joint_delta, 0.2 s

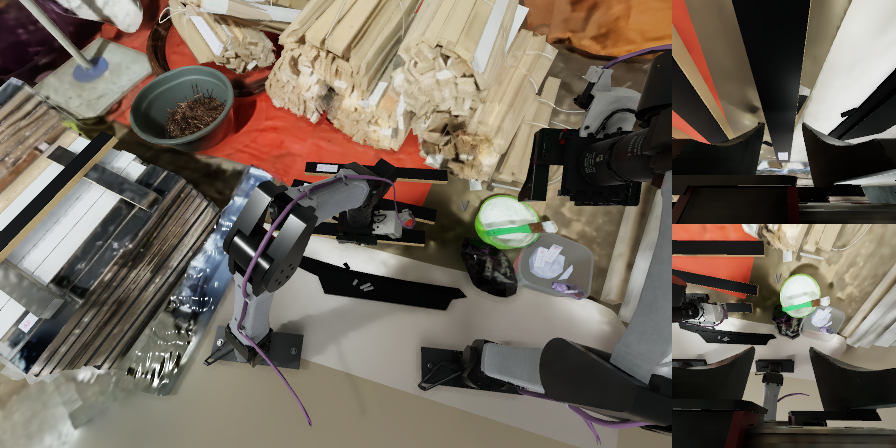R joints -11 87 111 -88 -5 -10, 276 -288 316, 45 -1 -89, -1 -100 0, 87. L joints -34 120 82 -54 0 57, 310 62 17, -2 1 -100, -100 3 2, 59. Camera 8 20 749, 40 9 -91, 10 -99 -5

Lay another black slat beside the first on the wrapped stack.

L504509506503500499501
